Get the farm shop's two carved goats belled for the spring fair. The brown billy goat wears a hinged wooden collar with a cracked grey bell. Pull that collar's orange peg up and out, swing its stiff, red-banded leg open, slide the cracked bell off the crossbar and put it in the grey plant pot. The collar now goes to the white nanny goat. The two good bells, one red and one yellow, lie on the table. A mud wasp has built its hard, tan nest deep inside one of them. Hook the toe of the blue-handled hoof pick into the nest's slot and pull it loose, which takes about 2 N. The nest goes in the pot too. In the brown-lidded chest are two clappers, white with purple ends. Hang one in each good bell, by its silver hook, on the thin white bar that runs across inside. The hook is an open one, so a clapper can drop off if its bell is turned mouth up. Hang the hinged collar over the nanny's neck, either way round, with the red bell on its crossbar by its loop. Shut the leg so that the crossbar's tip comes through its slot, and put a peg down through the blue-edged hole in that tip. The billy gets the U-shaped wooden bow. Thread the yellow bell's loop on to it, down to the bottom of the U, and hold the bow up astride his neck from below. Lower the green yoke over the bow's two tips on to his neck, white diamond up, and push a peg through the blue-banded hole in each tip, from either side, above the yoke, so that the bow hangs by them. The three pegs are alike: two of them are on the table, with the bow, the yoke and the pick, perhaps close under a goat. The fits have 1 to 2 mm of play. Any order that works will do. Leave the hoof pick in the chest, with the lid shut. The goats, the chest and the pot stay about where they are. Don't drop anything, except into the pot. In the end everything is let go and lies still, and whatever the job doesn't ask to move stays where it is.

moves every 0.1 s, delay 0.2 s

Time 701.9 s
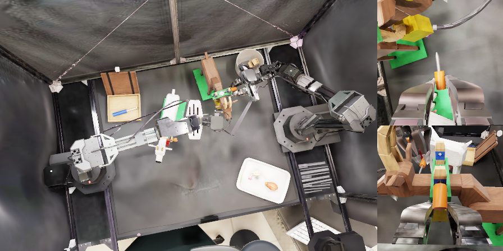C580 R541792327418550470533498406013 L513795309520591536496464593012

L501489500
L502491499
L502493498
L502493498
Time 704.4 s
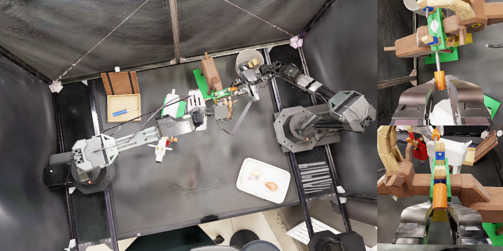C580 R541792327418550470533498406013 L515778318518584552484451585012

L500508505
L499508505
L499509504
L499508504
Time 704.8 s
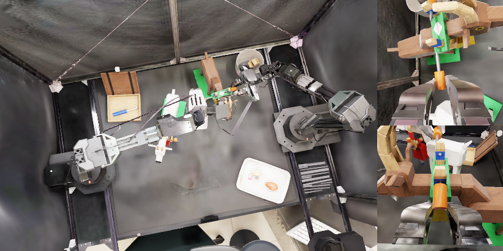C580 R541792327418550470533498406013 L516777319518583553484450585012

L499506504
L499504504
L499502503
hold
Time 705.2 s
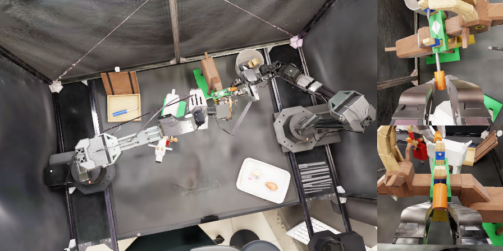C580 R541792327418550470533498406013 L516779319517584552484450585012

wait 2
L501500501
L504500501
L505500502
L506500502
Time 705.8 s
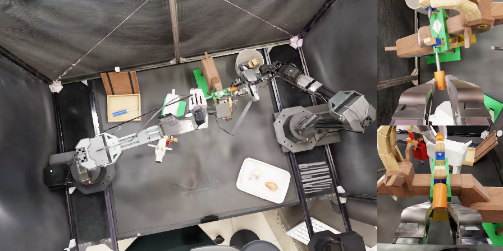C580 R541792327418550470533498406013 L516779320516584552484450585012

L503500501
hold
hold
hold
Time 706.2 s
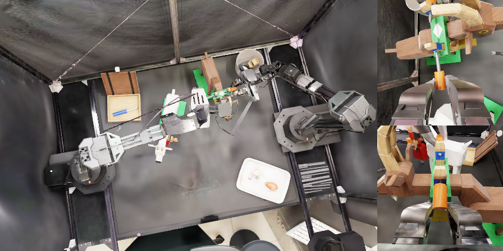C580 R541792327418550470533498406013 L517780320516584553483450585012

hold
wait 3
L501499501
L502499500
L502500501
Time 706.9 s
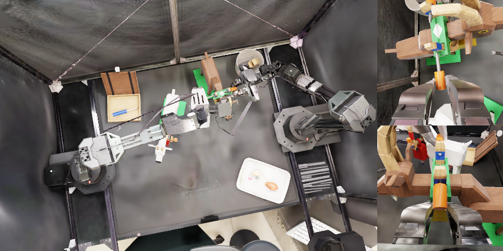C580 R541792327418550470533498406013 L517780320516584552484450585012

L502500501
L502500501
L503500501
L504500501
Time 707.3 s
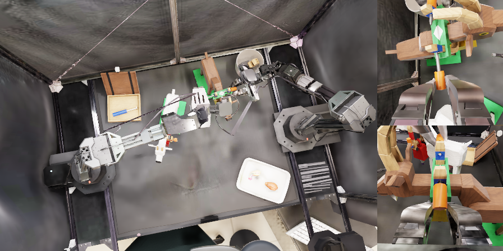C580 R541792327418550470533498406013 L518779321517584552484450585012

L505500501
L506500502
L507499502
L506500502
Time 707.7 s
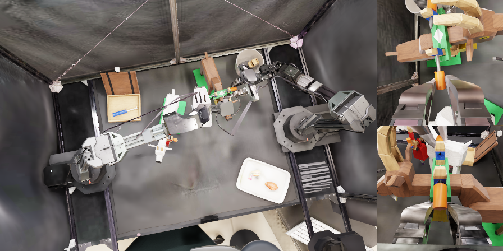C580 R541792327418550470533498406013 L519779321517584552484450585012

L507500502
L508500502
L507500502
L506500502
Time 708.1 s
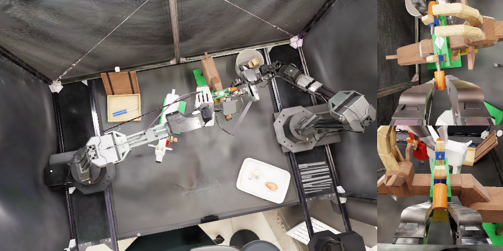C580 R541792327418550470533499406013 L522780322516584552484450585012

L507500502
L505500502
L503500500
L501500500
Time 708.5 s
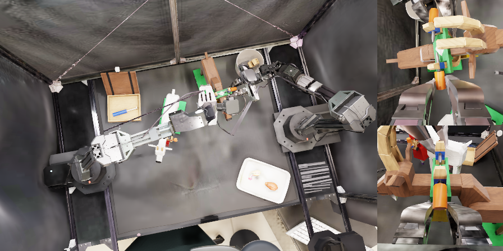C580 R541792327418550470533499406013 L524780323517584552484450585012

hold
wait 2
L500500499500500500514
L500500499500500500512
L500500500500500500509
